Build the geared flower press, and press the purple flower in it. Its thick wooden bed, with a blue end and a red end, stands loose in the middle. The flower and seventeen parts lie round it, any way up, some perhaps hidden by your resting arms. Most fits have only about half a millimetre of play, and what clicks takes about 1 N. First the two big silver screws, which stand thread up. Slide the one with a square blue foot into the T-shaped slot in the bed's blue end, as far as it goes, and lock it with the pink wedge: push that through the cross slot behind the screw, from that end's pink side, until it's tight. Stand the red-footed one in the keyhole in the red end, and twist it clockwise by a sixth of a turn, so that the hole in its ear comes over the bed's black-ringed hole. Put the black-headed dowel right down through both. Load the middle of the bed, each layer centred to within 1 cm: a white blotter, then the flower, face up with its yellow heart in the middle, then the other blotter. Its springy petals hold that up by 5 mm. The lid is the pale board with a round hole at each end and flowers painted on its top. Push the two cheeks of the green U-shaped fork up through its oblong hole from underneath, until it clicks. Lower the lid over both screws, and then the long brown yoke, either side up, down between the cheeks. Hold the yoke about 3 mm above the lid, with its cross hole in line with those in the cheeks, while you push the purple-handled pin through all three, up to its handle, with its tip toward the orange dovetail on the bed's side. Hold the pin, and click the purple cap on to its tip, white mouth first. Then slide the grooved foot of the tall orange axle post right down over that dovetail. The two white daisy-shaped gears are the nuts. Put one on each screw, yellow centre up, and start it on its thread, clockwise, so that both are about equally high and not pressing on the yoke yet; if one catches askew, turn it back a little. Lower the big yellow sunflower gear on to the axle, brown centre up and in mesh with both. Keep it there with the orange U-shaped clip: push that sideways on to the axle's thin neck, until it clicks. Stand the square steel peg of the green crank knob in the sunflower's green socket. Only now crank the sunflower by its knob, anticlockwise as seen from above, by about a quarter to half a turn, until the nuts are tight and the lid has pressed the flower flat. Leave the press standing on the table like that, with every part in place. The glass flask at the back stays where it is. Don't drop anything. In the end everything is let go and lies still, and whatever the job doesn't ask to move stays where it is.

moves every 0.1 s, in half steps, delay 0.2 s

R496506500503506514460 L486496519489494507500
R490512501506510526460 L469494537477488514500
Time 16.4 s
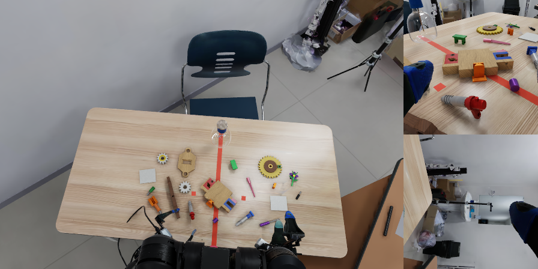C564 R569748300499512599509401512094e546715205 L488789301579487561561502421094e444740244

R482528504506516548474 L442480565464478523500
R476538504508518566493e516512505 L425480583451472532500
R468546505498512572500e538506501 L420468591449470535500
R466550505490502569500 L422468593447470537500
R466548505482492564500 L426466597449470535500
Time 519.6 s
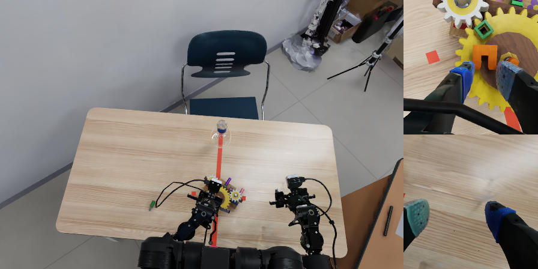C564 R578779329487574566599505515050e585734243 L511791321524580555593498463021e461751263

L513506485494504497490
L513506485494504497490
L513506485494504499490
L513506485494504499490
L503506494496504498490
L494506503
L492506503
L486506505
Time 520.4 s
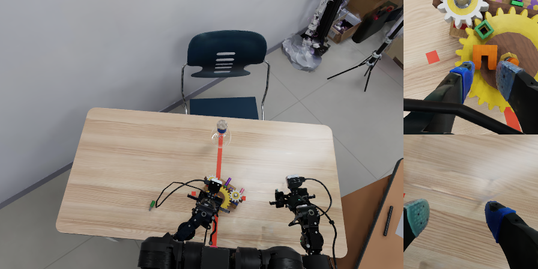C564 R578779329487574566599505515050e585734243 L511791322525580554593496462021e461751263

L485506507
L481506508
L479508508
L480506506
L482504506500498504490
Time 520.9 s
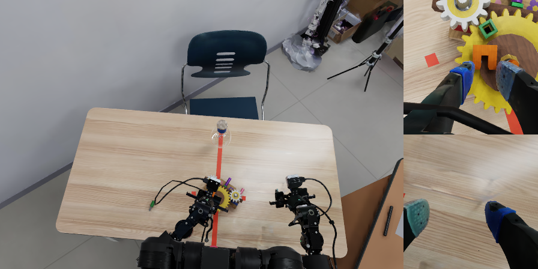C564 R578779329487574566599505515050e585734243 L510791322528580552592493460021e459750264

L484502505500500502490
L486502499498502500490
L489502493496504500490
L493502495
L492502499
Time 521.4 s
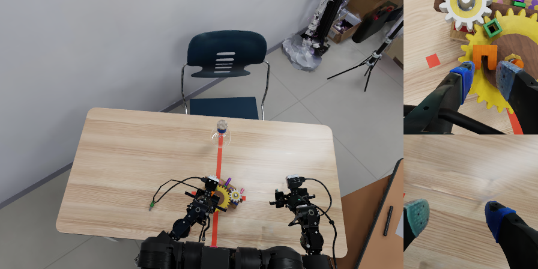C564 R578779329487574566599505515050e585734243 L509791322530581550591492458021e458750264

L492502501
L494502501
L494502501
L492502501
L494502501
L494502499
L496502498
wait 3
L504500496
L509498493500496502490
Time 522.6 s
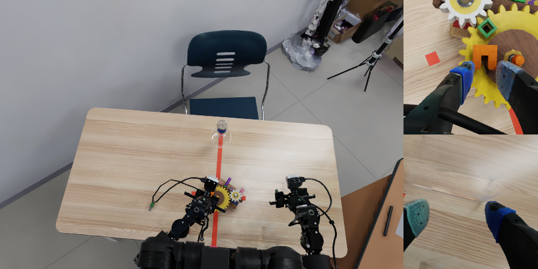C564 R578779329487574566599505515050e585734243 L509791322531581550590492458021e458750264

L515496491
L521494488
L523494488500498496490
L527494488
L525494490
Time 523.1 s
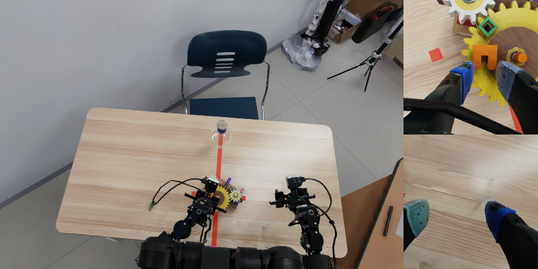C564 R578779329487574566599505515050e585734243 L509791321525582552592495462021e459750263

L518494494
L514494497
L514494499
L514494499
L512494499
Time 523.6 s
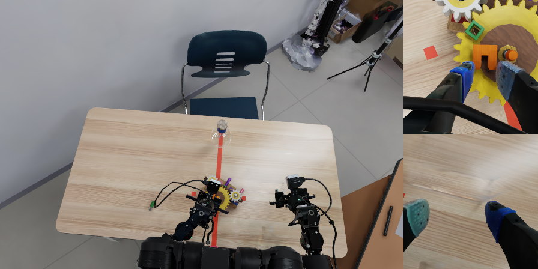C564 R578779329487574566599505515050e585734243 L510791320526582551592495462021e460750263

L510494499
L508496499
L506498499
L504498500
L504498500
L504498500
L504498500
hold
L496498502
L492496505502500502490
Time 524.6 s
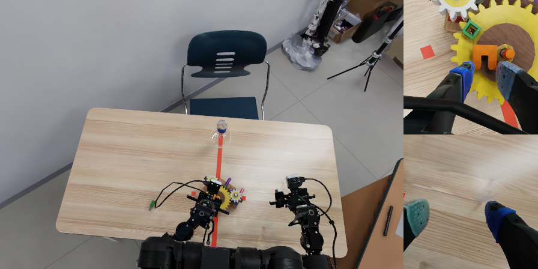C564 R578779329487574566599505515050e585734243 L511790319527582551592494462021e460750263

L483496510
L477498510
L473498512502496504490
L477500510502496504490
L481500508
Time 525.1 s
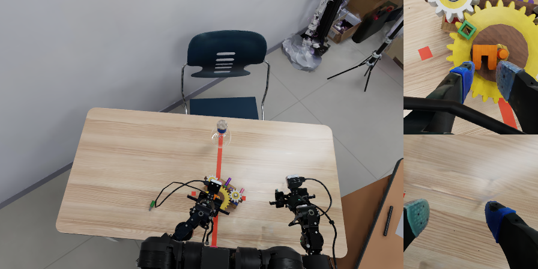C564 R578779329487574566599505515050e585734243 L511790319529581551592492461021e459750263

L486500505
L487500507
L487502507
L487502507
L488502505
L492500503
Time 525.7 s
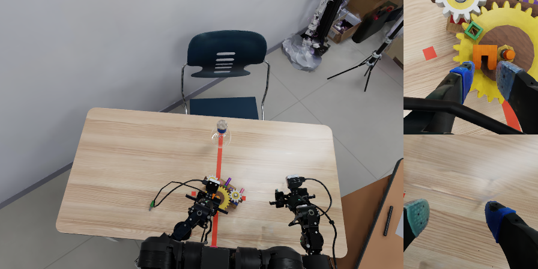C564 R578779329487574566599505515050e585734243 L510789320528581551592493461021e459750263

L496500502
hold
hold
L506502497498496500490
L512502495498492500490
L517502492498492498490
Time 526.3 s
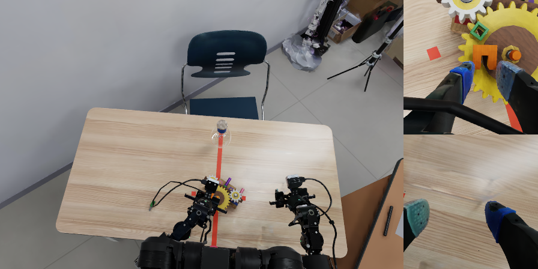C564 R578779329487574566599505515050e585734243 L508790321526581552593495463021e459750263

L521502490498492498490
L519504490498492498490
L517504490498494498490
L511502493e519502486
L509502493e515502489
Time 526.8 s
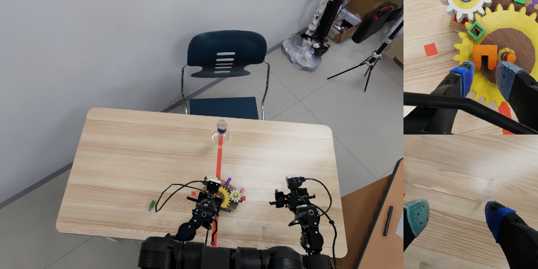C564 R578779329487574566599505515050e585734243 L511790320521582554596495471021e462751262

L511502493
L508502495
L508502495
L508500495
L508500497
L508500497
L506500497
L504500498
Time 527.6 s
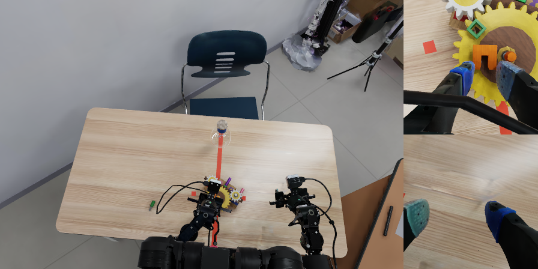C564 R578779329487574566599505515050e585734243 L511790320520582553596494472021e464751261

L504500498
L498498500
L492496503
L486494505
L481494508
L481494510
L481498508504498504490
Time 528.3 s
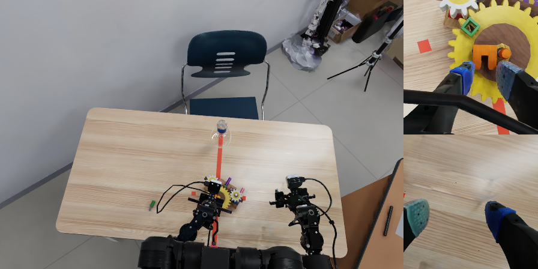C564 R578779329487574566599505515050e585734243 L512789319524582552595491469021e464751261

L485498507
L484500505
L487498507
L487498507
L490500505
